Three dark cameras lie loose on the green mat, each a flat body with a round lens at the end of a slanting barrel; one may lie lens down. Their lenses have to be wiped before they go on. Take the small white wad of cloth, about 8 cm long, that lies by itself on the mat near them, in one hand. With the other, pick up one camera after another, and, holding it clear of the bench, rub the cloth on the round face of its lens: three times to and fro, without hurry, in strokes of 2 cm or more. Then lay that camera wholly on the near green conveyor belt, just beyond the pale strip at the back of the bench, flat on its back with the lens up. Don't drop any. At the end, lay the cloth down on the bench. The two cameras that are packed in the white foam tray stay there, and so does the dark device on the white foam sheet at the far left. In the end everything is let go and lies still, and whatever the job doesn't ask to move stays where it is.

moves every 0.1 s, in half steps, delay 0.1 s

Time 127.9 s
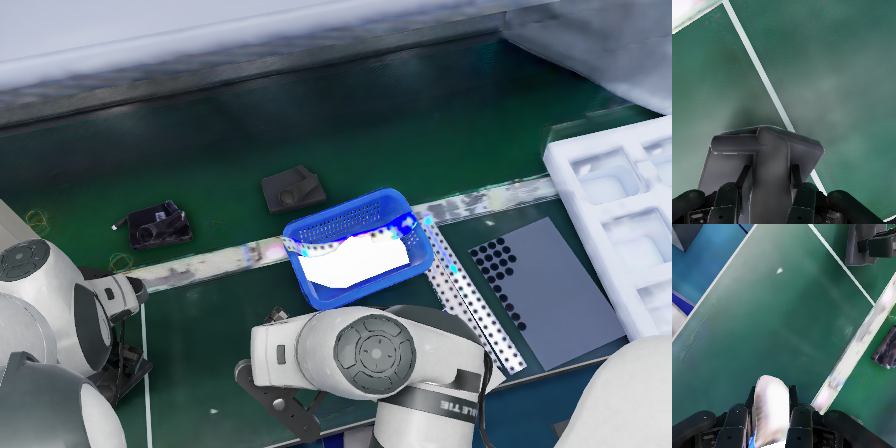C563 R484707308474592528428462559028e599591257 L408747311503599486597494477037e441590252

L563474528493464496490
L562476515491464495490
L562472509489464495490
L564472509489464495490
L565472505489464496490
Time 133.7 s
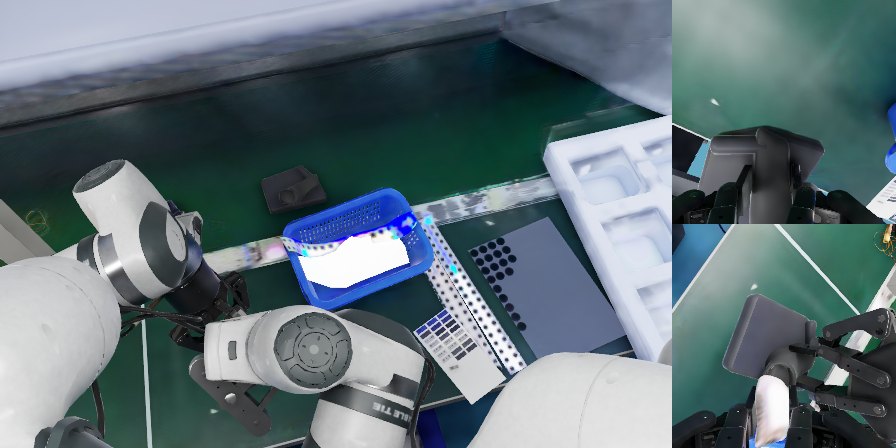C563 R469713310472592527430461560028e583598255 L459727315533589470566501575037e446588245

R480502477
R481502481
R486502485
R499502498
R506502506
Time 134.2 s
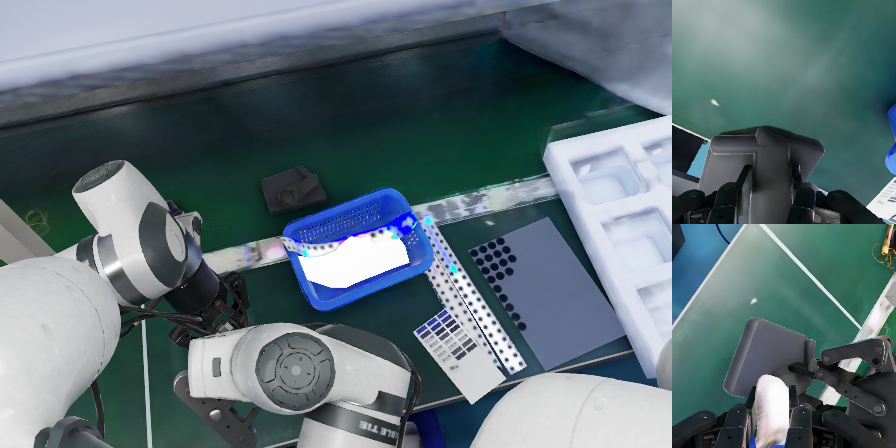C563 R465713306472592527430461560027e582600253 L459727315533589470566501575037e446588245

R515504519
R522504524
R529502530
R532502533 L497500495
R525502522 L499498496
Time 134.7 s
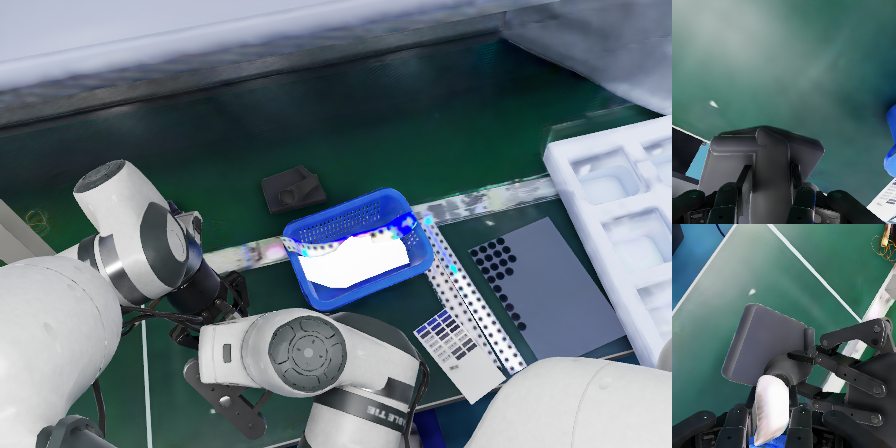C563 R468713310472592527430461560027e582599255 L459727316533590470566501575037e446588245

R517502512
R503502497
R495502488
R482506476
R470510468
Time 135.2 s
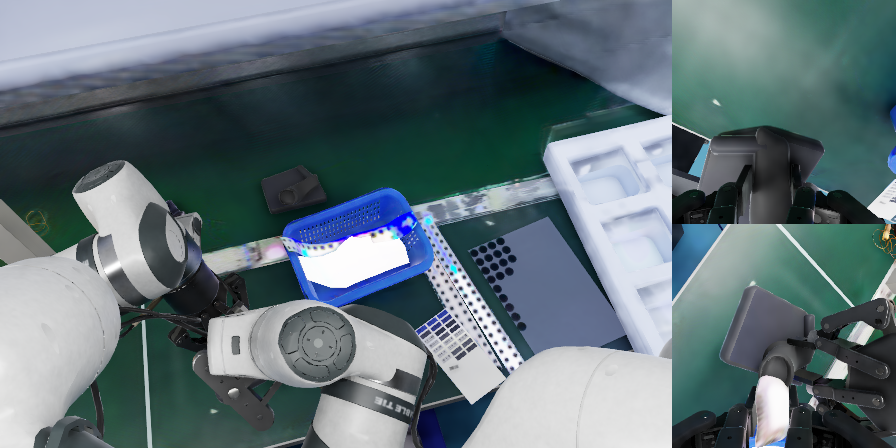C563 R469713311472592527430461560027e583598256 L459727315533589469567501574037e446588245

R474510469 L503498505
R479504473 L508496507
R495500484 L513492506
R506500495 L511494505
R517500512 L510496503
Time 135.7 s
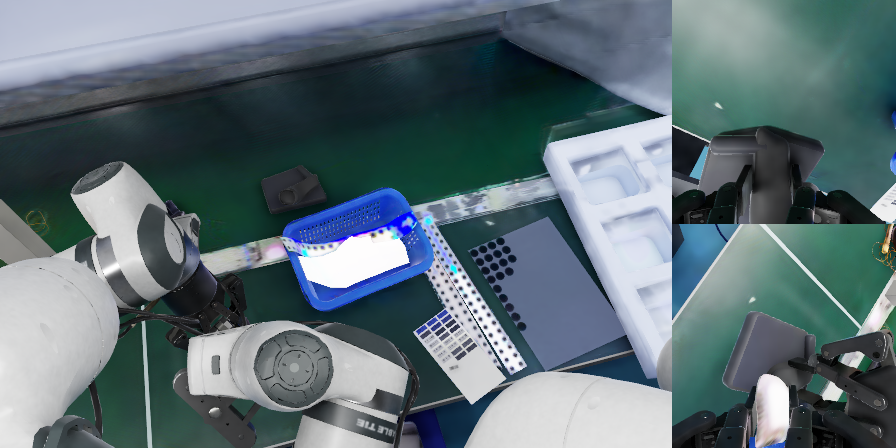C563 R465714307472592528430461560027e581600253 L458727315532590470567501574037e446588245

R524500518 L506496500
R528500523
R531502528 L496500493
R528502525 L495502494
R522502517 L495502496
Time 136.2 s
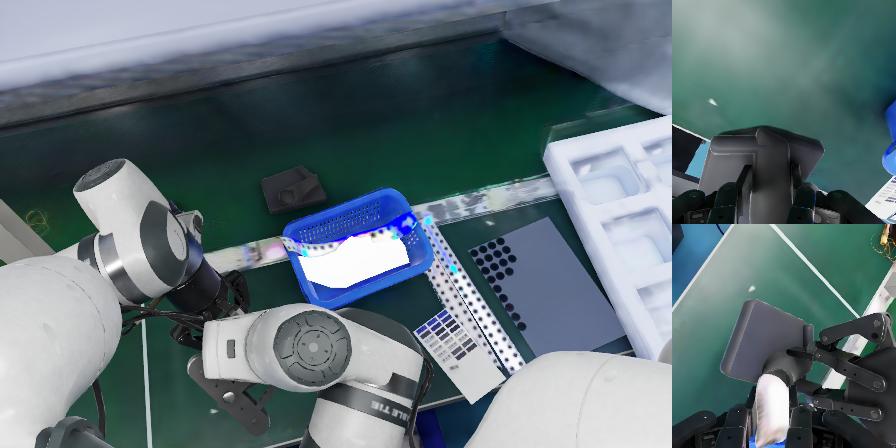C563 R469713311472592527430461560027e583598255 L460727316533589470566501575037e446588245

R506502500 L494502498
R495502488 L496502501
R480506475
R472508468 L501502504
R473508471 L503502503
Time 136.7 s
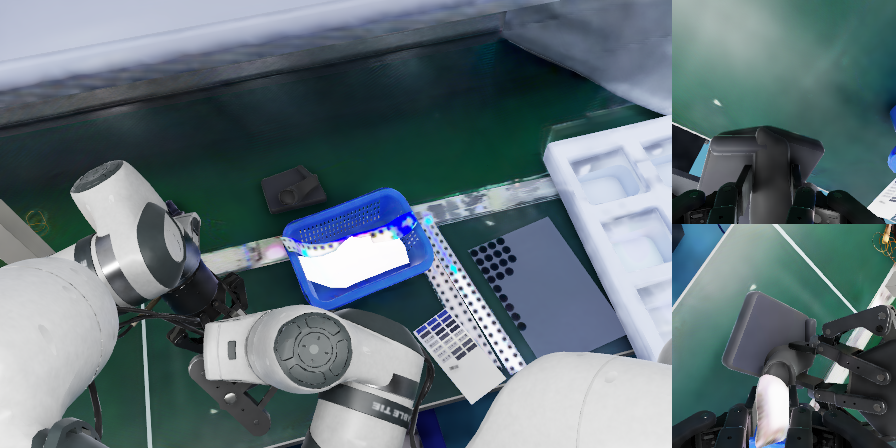C563 R468713309472592528430461560027e583598255 L458727315533589470567501574037e446588245

R480504475 L507498504
R495502490 L506496506
R504502499 L506496506
R515502513 L504498501
R523500520
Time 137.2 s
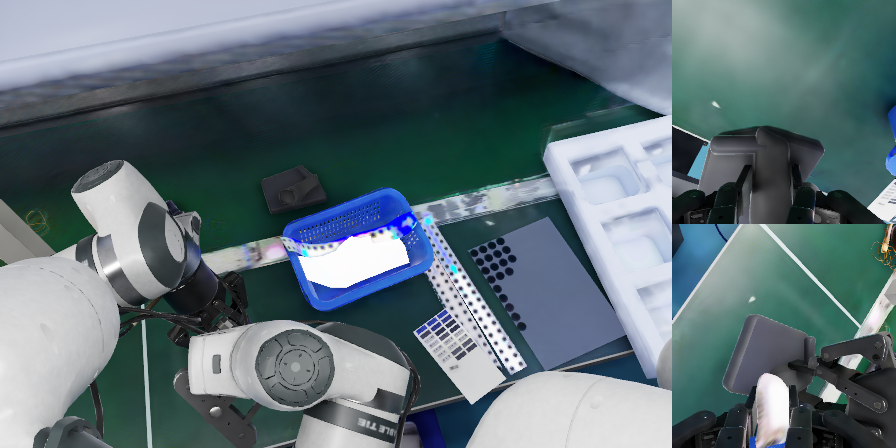C563 R465713307472592528430461560027e581600253 L459727316533590470566501575037e446588245

R532500526
R534502531 L496502493
R528504525 L492502491
R518502516 L494502494
R506502500 L494502498
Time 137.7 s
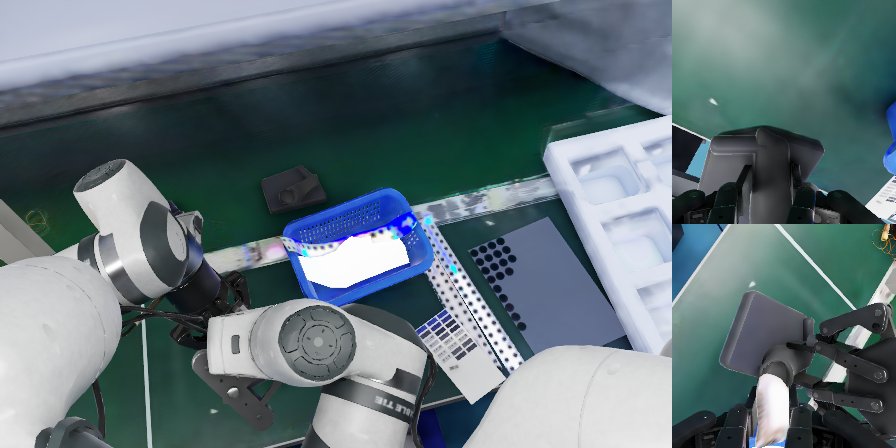C563 R470713312472592527430461560027e584598256 L460727316533589470566501575037e446588245

R497502491
R489506482
R484508483
R486508485
R486504483 L505498504
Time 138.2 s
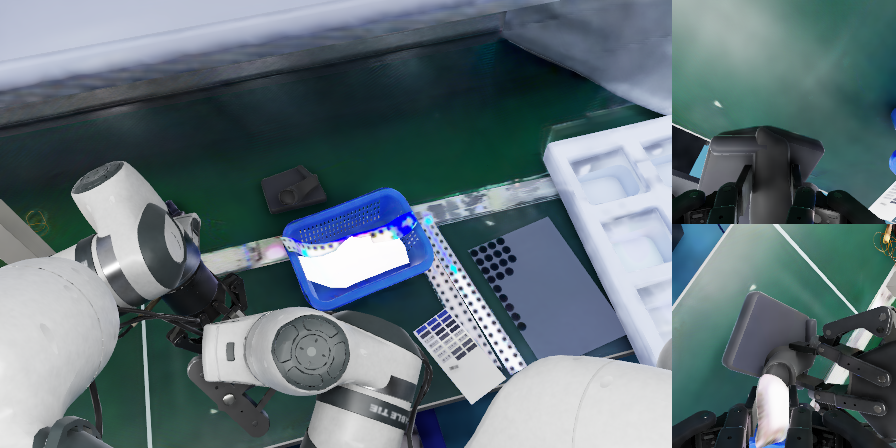C563 R468714310472592528430461560027e582599255 L458727315532590470567501574037e446588245

R488502484 L507496504
R490502484 L507496504
R492502485 L506496502
R491502483 L506496502
R495502488 L504498501
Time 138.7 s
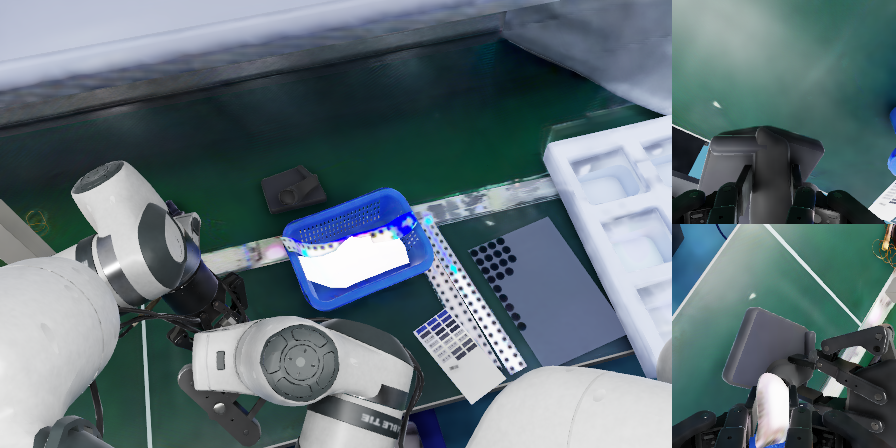C563 R466714307472592528430461560027e581600254 L459727315532590470567501575037e446588245

R499502491 L504498501
R500502494 L504498501
R500500494
R500500500
hold
R501498498
R503498497
